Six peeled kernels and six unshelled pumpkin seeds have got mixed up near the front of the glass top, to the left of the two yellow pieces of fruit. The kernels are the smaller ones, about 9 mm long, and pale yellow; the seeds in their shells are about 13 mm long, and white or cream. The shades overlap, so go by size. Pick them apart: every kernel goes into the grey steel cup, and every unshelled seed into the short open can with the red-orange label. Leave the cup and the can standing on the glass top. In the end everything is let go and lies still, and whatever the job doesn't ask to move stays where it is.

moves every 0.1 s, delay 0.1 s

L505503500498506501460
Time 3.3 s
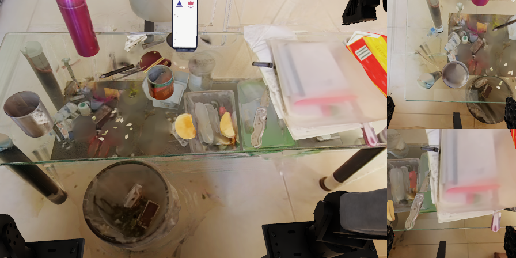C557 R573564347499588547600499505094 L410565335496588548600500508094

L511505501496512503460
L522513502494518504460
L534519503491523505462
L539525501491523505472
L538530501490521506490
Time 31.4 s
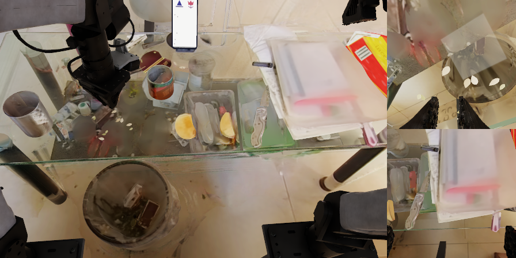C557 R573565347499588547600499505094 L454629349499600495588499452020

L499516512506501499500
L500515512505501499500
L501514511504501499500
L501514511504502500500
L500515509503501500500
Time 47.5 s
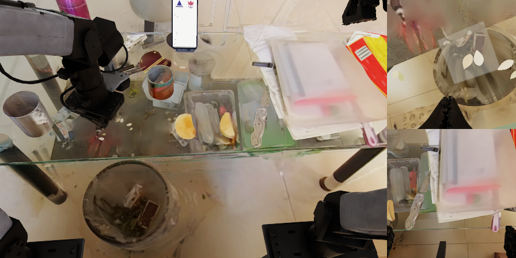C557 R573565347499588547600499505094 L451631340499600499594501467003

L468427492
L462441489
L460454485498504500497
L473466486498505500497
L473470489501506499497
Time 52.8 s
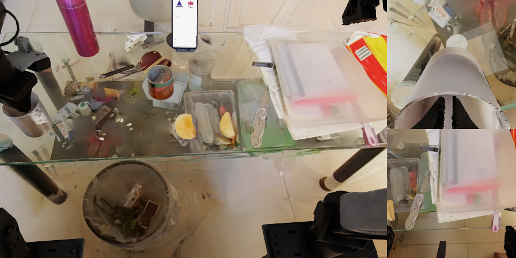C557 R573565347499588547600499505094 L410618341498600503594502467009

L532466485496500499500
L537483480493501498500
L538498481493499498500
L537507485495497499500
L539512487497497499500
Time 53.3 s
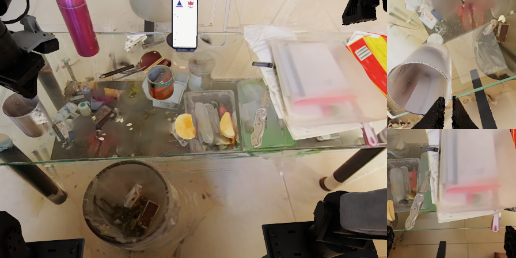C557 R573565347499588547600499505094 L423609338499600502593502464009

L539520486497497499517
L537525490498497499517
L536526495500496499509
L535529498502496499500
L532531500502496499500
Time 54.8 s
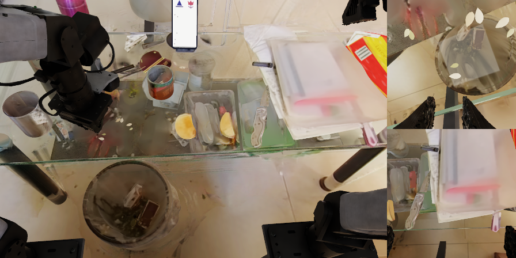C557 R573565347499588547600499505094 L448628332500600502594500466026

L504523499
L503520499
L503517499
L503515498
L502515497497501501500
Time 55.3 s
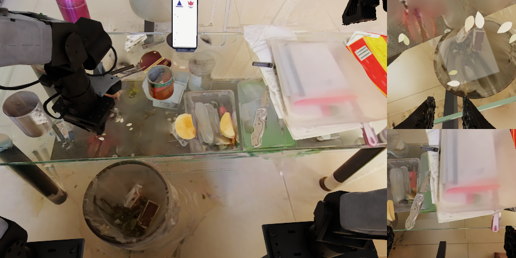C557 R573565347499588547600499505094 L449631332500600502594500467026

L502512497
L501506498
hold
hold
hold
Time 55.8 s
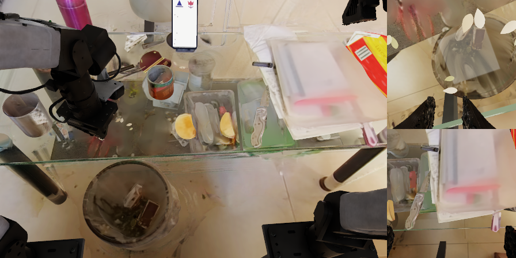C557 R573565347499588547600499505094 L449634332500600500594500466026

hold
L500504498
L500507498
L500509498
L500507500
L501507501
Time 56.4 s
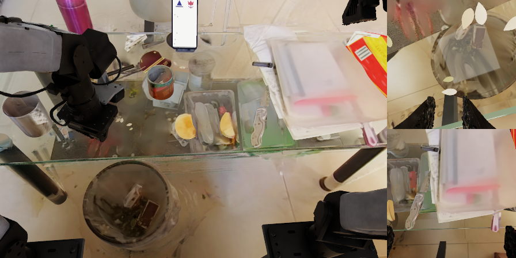C557 R573565347499588547600499505094 L449636331499600499594500466026

L501507502
L500508501
L500507501
L500505501
L500503502
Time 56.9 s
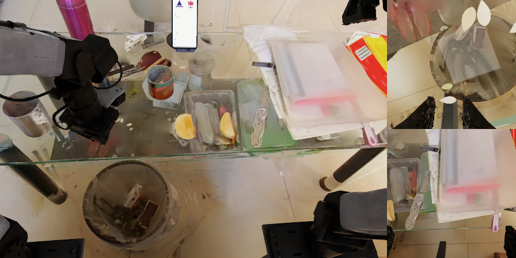C557 R573565347499588547600499505094 L449638330500600499594500466026

L500503501
L500503501
L500503501
L500503501
L500503501
L500502501
L500502501
L500502501
L500502501
L500502501
L500502501
L500502501500500500474
L500502501500500500474
L500502499500500500490
L499502499499500500489
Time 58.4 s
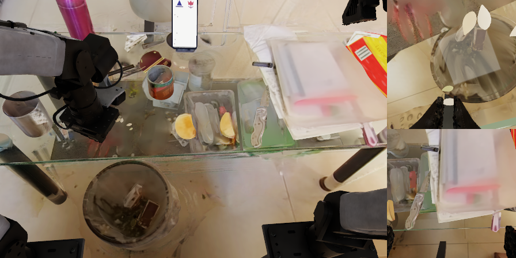C557 R573565347499588547600499505094 L449638331499600500594500466011

L500502499499500500489
L500494499
L500487499
L502468502499502500490
L505449505500505500490
L514434516500509500490
L520430519499511500490
L522444519497512501490
L520465515493511503490
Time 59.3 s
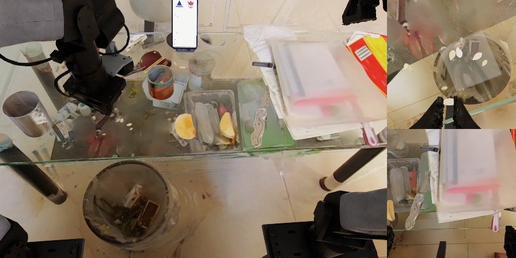C557 R573565347499588547600499505094 L456621342502600507592501460011

L518479511491510504490
L510484503492508503490
L512483507495508502490
L515483511496508502490
L522485521497509502490
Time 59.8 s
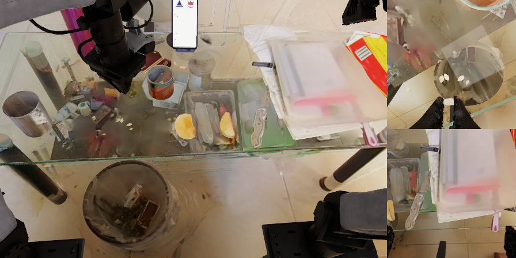C557 R573565347499588547600499505094 L466616352501600503587501451011

L516488513497507502490
L514490511497507502490
L514490513497508502490
L520490522499509501490
L514492513498508501490
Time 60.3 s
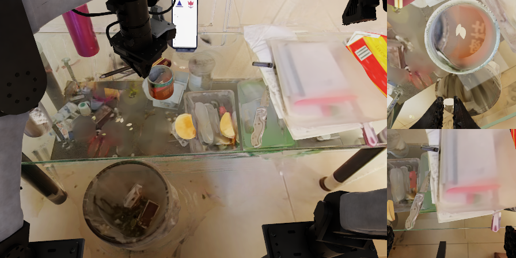C557 R573565347499588547600499505094 L475616363501600504584501446011

L511498507498508501490
L508499505499509501490
L510499509501509500490
L509499506501508500490
L504501501499508501490
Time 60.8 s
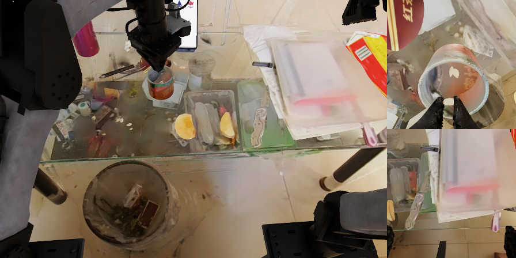C557 R573565347499588547600499505094 L482620370502600505579501439011

L501501499499508501490
L500501500499507501490
L500500500499507501490
L500501500499506501490
L500498500499505500490
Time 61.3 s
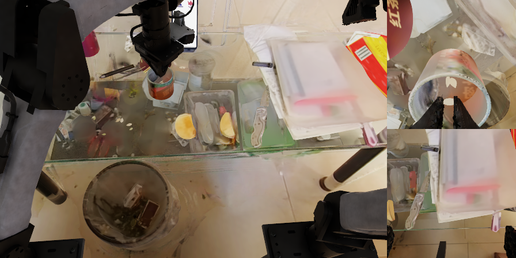C557 R573565347499588547600499505094 L482625370500600502575501434011

L500496501500506500490
L501496501500507500490
L500497501500507500490
L501495501500506500490
L501493502501504499490
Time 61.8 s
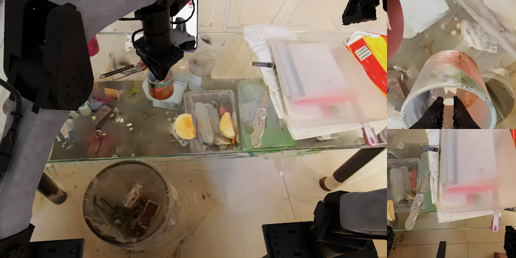C557 R573565347499588547600499505094 L482628370499600500572500431011

L501491502501503499490
L501489502501503499490
L500490502
L500490501
L499491498
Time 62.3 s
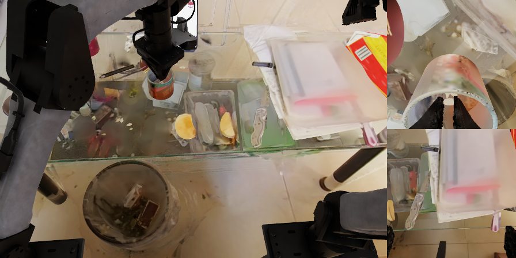C557 R573565347499588547600499505094 L483627371500600501571501429011

L498494497
L498494497
L497496496
L497498497
L498499497
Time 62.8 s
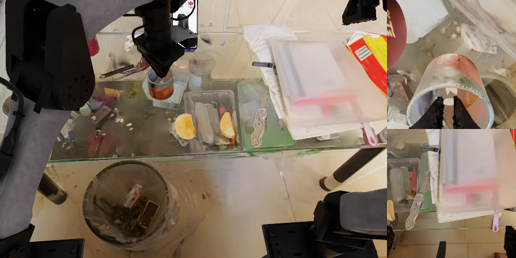C557 R573565347499588547600499505094 L483625371500600501570501428011

L499499498
hold
hold
hold
L500499500501499500514
L499499500501499500508
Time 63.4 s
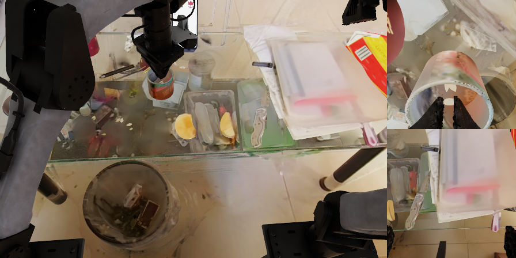C557 R573565347499588547600499505094 L482625370500600500569500428012

L499500500500499500505
hold
L501497502
L501497502
L501497502
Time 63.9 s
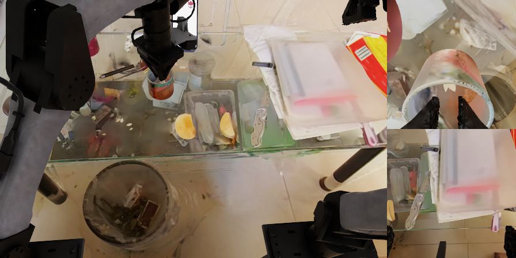C557 R573565347499588547600499505094 L482626370500600500570500428019

L500488502503502499500
L501478502505505498500
L495462496506509497500
L490445490507511497500
L480453479503512499500
L473470470499512501500
L466492463493511504500
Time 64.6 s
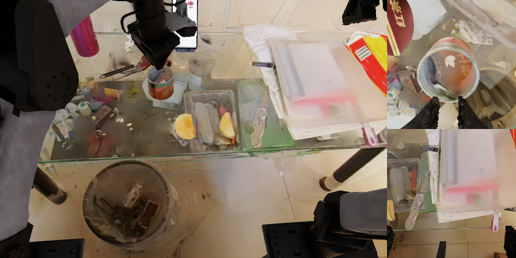C557 R573565347499588547600499505094 L479612365502600505562502421019

L474502476494508504500
L476506481497508502500
L475508478500508500500
L470508473502509499500
L480499489506507497500
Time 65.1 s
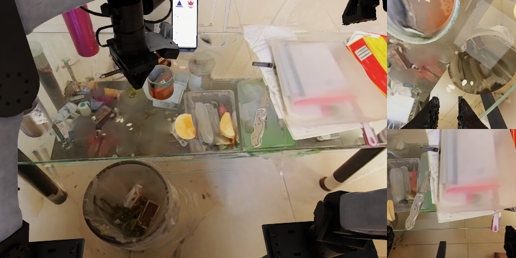C557 R573565347499588547600499505094 L468617352497600493556496417019

L483502495508508496500
L483509493507509497500
L476518482504510498500
L483510491505508498500
L484511495507508498500
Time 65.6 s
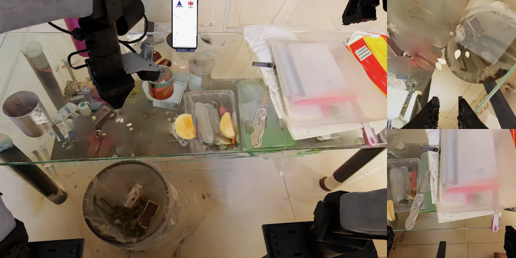C557 R573565347499588547600499505094 L458621341497600493549495413019

L484516494507508497500
L479522487505509498500
L483516494505507499500
L490515502506508498500
L494516506507508498500
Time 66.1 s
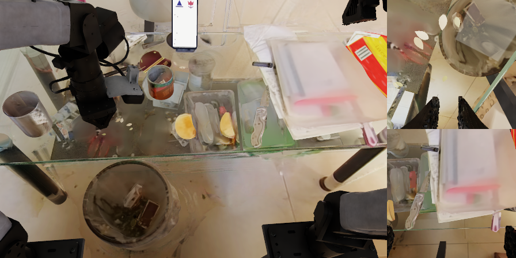C557 R573565347499588547600499505094 L452628335498600495542496409019

L494518503506508499500
L494516503505507499500
L496509507505506499500
L497507509505506499500
L497507508505505499500
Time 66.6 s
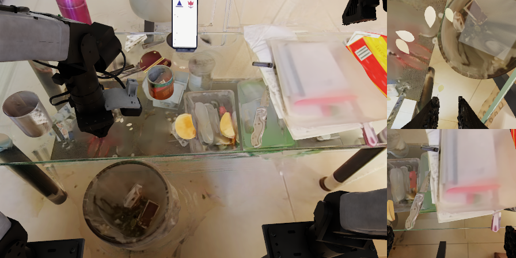C557 R573565347499588547600499505094 L450634334499600496536497407019

L497510506504505500500
L497510505503505500500
L497506506503504500500
L497505505502503500500
L496505503
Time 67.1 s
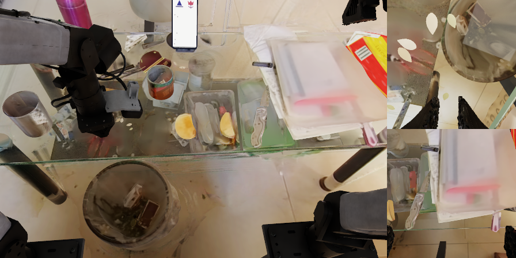C557 R573565347499588547600499505094 L451636334500600499532499405019

L496505503
L496508502
L496511502
L497511501
L498509502
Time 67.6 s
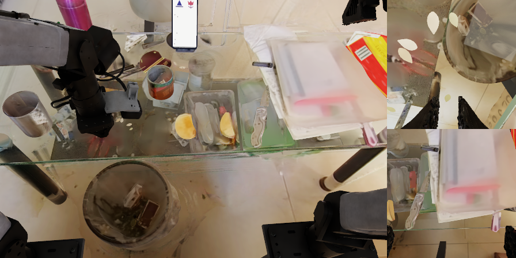C557 R573565347499588547600499505094 L450637335500600499531499405019

L498507502
L498507501
L497507501
L497507500
L497506500
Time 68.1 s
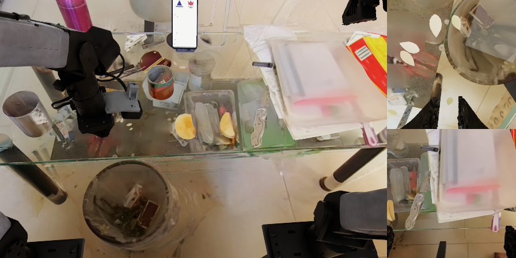C557 R573565347499588547600499505094 L450637335501600501531500405019

L498505499
L498503500
L499502500
L499502500
L498503500
L498502500
L499502500
L499502500
L499502500
L499503500
L499502500
L499502500500500501481
L499502500500500501481
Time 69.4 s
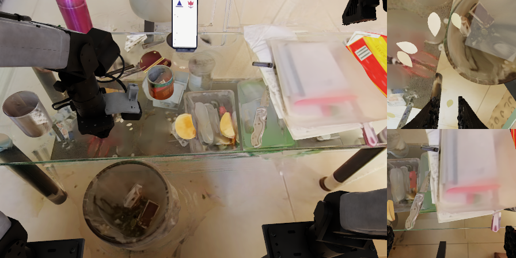C557 R573565347499588547600499505094 L450638335500600500531500405012

L499502499499500501495
L499502498
L499502498
L499502498
L499494498
L499487498
L497468498499502500497
L495449498499504501497
L488431501500507500497
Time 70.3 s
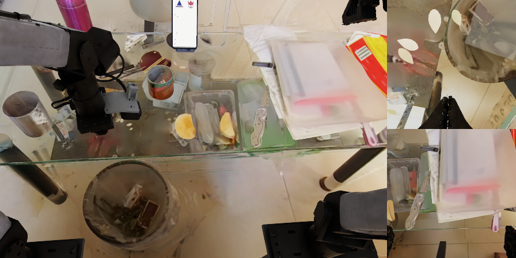C557 R573565347499588547600499505094 L450636335499600499530499405003

L480419500501508500497
L468428496501508500497
L462442491499509500497
L459456487498509500497
L472467488498508500497
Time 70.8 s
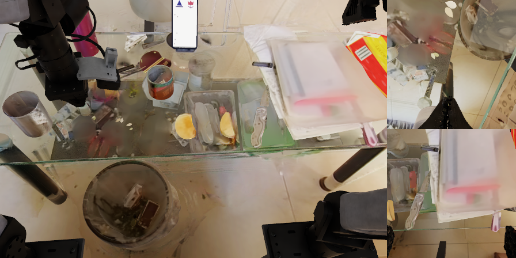C557 R573565347499588547600499505094 L440617340499600501524501403003

L473471491500509500497
L469473494502510499497
L460474497503509499497
L470475497503507499497
L472480498503509499497
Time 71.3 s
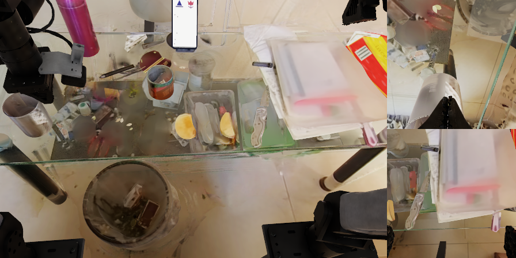C557 R573565347499588547600499505094 L425614339499600497519497402003

L470485499503510500497
L463489500503510500497
L472489500503508500497
L486502502503509500497
L497512504503509500497
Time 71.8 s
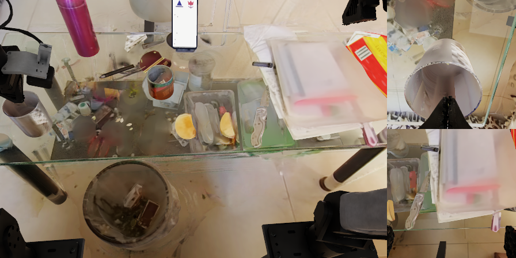C557 R573565347499588547600499505094 L411614339499600498511498401003

L500519504502508500497
L501517503502507500497
L500512505503506500497
L500508505504506500497
L500507505504505500497
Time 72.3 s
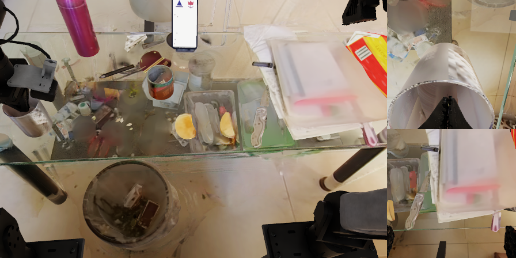C557 R573565347499588547600499505094 L411621339500600497504497400003

L500507503503504500497
L500505503503504500497
L500503503502503500497
L500502503502503500497
L500503502502504500497
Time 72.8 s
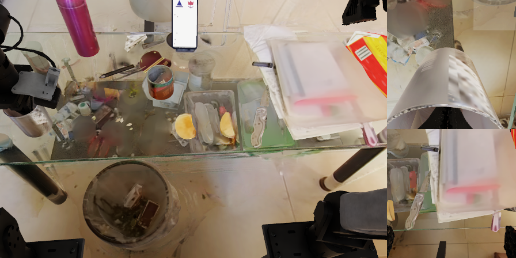C557 R573565347499588547600499505094 L411626339499600498499498400003

L501503501502504500497
L500500501502503500497
L500497502
L500496502
L500496501
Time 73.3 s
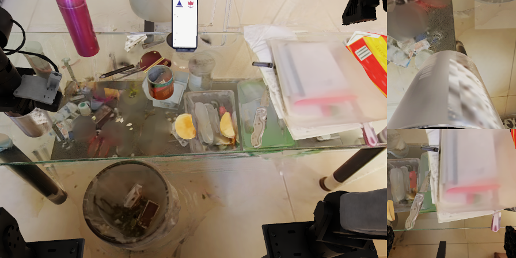C557 R573565347499588547600499505094 L411628339499600499495499400003

L501496500
L501496500
L501496500
L501496500
L501496500
L501496500
L501496500
L500496500
L500496500
L501496500500500500514
L501497500500500500507
L500498499
L500498499
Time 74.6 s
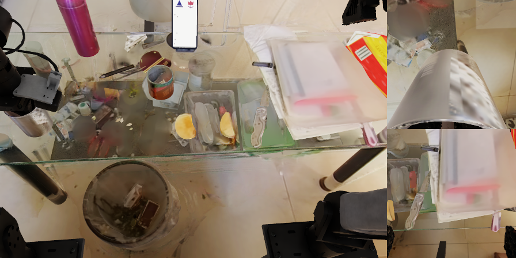C557 R573565347499588547600499505094 L411627340499600500495500400011

L501498499
hold
hold
L500490500500502500500
L500481501500505500500
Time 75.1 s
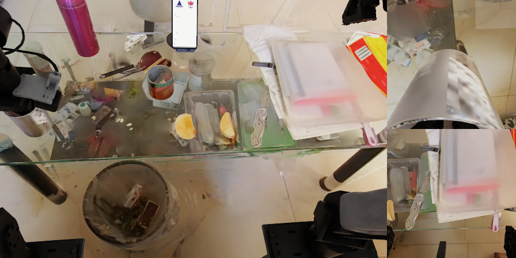C557 R573565347499588547600499505094 L411627339499600499495499400010

L502462502501509500500
L504449501501511500500
L518454499499512499500
L531467495497511499500
L539483492495510499500
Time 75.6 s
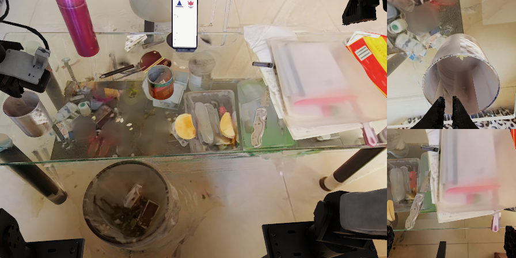C557 R573565347499588547600499505094 L414610342498600504484504401010

L543497493495509499500
L542503497497506499500
L542506501499505499500
L543511502499505499517
L543516503499504499517
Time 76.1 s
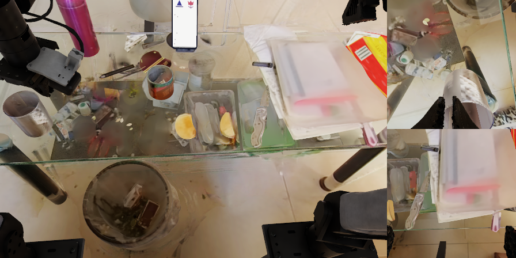C557 R573565347499588547600499505094 L429609340499600501471500404013

L542521504499504499510
L542527506499504499500
L543534507499504500500
L542537508499504500500
L541540509499504500500
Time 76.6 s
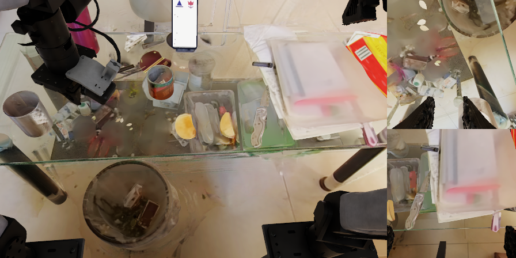C557 R573565347499588547600499505094 L445612340499600501461500408026

L538539510500504499500
L534539510500503499500
L527534508500502499500
L522533507500502499500
L518532506500503500500
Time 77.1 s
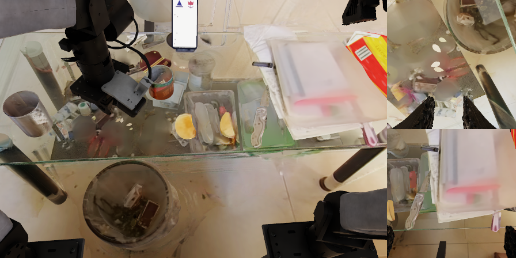C557 R573565347499588547600499505094 L457621341499600501454500411026

L515531505499503500500
L514530504499503500500
L512528503
L511527502499503500500
L509527502499504500500
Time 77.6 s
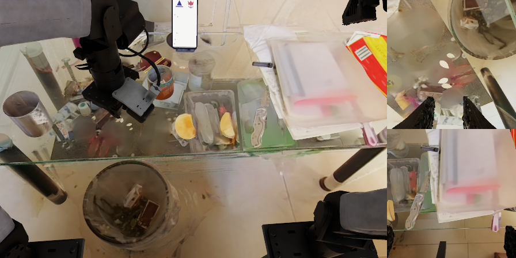C557 R573565347499588547600499505094 L461626342500600501451501413026

L507527502499505500500
L506527501499506500500
L506524501499505500500
L506522501499504500500
L506520501
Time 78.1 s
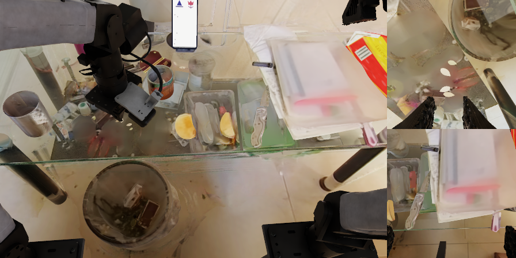C557 R573565347499588547600499505094 L462629342500600502448501415026

L506520500
L505519500
L505519499
L504516499
L503509500
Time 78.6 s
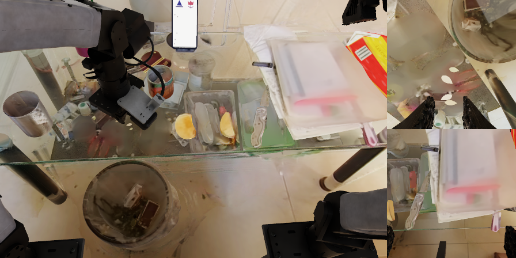C557 R573565347499588547600499505094 L463632342499600501446500416026

L502502502
hold
hold
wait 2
L501502499499504500500
L501505499499508500500
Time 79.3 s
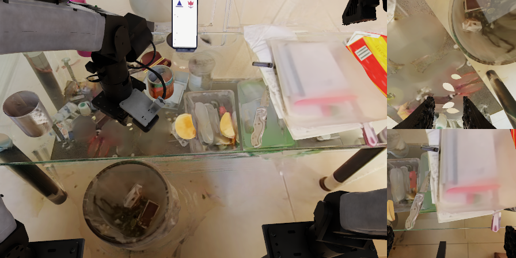C557 R573565347499588547600499505094 L463634343500600501445501416026

L502507499499511500500
L502509499499512500500
L502510498500509500500
L501511498500506500500
L501509499500503500500
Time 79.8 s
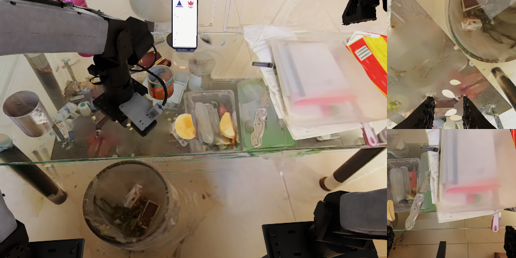C557 R573565347499588547600499505094 L464637342499600500436500423026

L501508500
L501505500
L500504499
L500502499
L500502499
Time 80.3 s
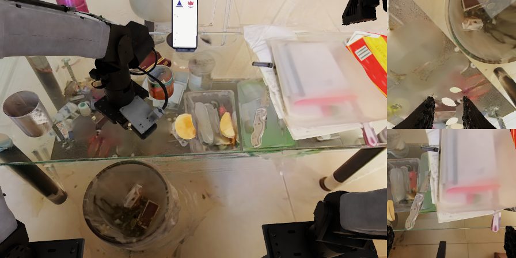C557 R573565347499588547600499505094 L464638343500600501435501424026

L500502498
L500502498
L500502498
L500502498
L500502498
L500502498
L500502498
L500502499
L500502499
L500502499499500500473
L500502499499500500473
L500502499499500500490
L500502499499500500491
